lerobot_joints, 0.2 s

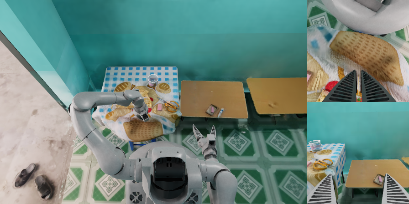R joints -128 4 7 -164 6 -17 5, 343 -258 343, 93 -1 -36, -2 -100 -2, 119. L joints -72 43 142 -119 -6 3 -50, 447 152 253, 9 -5 -99, -49 87 -9, 10. Camera -154 41 1502, 51 3 -86, 2 -100 -2
{"right_j1.pos": -127.7, "right_j2.pos": 3.8, "right_j3.pos": 7.3, "right_j4.pos": -164.2, "right_j5.pos": 5.6, "right_j6.pos": -17.4, "right_j7.pos": 4.6, "right_grip.pos": 99, "left_j1.pos": -71.8, "left_j2.pos": 43.4, "left_j3.pos": 141.6, "left_j4.pos": -119.1, "left_j5.pos": -6.4, "left_j6.pos": 3.4, "left_j7.pos": -50.1, "left_grip.pos": 8}

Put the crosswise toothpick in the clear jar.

{"right_j1.pos": -127.7, "right_j2.pos": 3.8, "right_j3.pos": 7.3, "right_j4.pos": -164.2, "right_j5.pos": 5.6, "right_j6.pos": -17.4, "right_j7.pos": 4.6, "right_grip.pos": 99, "left_j1.pos": -71.3, "left_j2.pos": 43.1, "left_j3.pos": 141.6, "left_j4.pos": -118.8, "left_j5.pos": -6.2, "left_j6.pos": 3.6, "left_j7.pos": -49.7, "left_grip.pos": 8}
